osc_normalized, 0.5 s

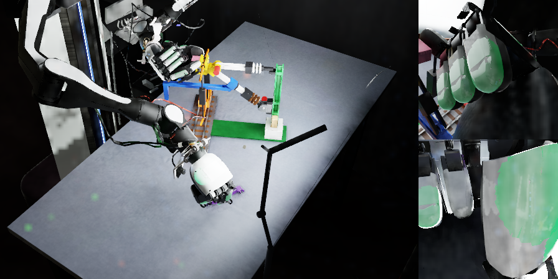R 550 -180 35, 16 47 -87, -93 37 3, 29, tips 33 99 73, 35 46 78, 22 75 8, 38 73 -4, 53 71 -16. L 344 48 258, 90 42 -12, 42 -91 0, 32, tips 26 -102 79, 26 -44 81, 19 -74 16, 36 -73 4, 52 -73 -7. Camera 999 -866 1044, -40 59 -70, 83 56 0

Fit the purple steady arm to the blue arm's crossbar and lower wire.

[-0.017, -0.013, 0.113, -0.093, 0.036, 0.012, 0.28, 0.000, 0.000, 0.000, 0.000, 0.000, 0.000, 0.000, 0.000, 0.000, 0.000, 0.000, 0.000, 0.000, 0.000, 0.000, 0.003, -0.005, 0.082, -0.001, 0.000, 0.000, 0.17, 0.000, 0.000, 0.000, 0.000, 0.000, 0.000, 0.000, 0.000, 0.000, 0.000, 0.000, 0.000, 0.000, 0.000, 0.000]
